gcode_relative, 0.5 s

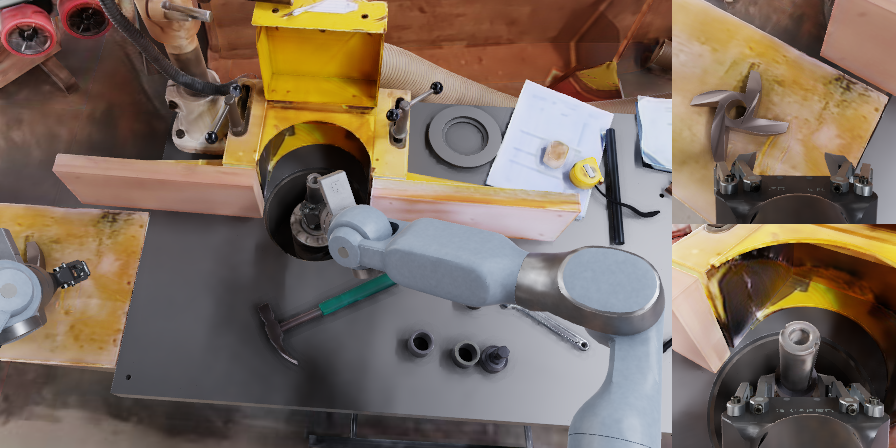R 638 118 58, 58 30 -76, 46 -89 0, 45. L 424 556 98, 36 22 -91, 52 -85 0, 76. Camera 133 45 1064, 41 3 -91, 7 -100 0

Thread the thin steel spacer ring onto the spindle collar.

T1 G91 G1 X0.2 Y0.4 Z-25.5 A0.0 B0.0 C0.0 S0.0
T2 G91 G1 X0.0 Y0.0 Z0.0 A0.0 B0.0 C0.0 S76.1
